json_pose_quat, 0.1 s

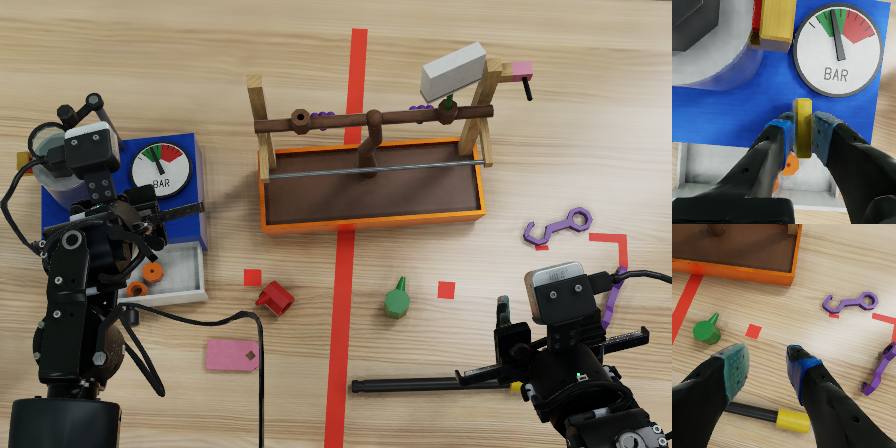R 253 -176 149, 74 22 -64, 28 -96 0, 23. L 342 212 86, 50 7 -86, 28 -96 8, 11. Camera 54 -15 910, 33 2 -94, 6 -100 0
{"right": {"position": [0.253, -0.176, 0.149], "rotation": [0.059, -0.896, -0.131, -0.420], "gripper": 0.023}, "left": {"position": [0.342, 0.212, 0.086], "rotation": [0.002, 0.954, 0.146, 0.262], "gripper": 0.011}}

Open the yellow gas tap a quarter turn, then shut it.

{"right": {"rotation": [0.058, -0.896, -0.132, -0.421], "gripper": 0.022}, "left": {"position": [0.341, 0.213, 0.085], "rotation": [0.020, 0.963, 0.066, 0.260], "gripper": 0.000}}
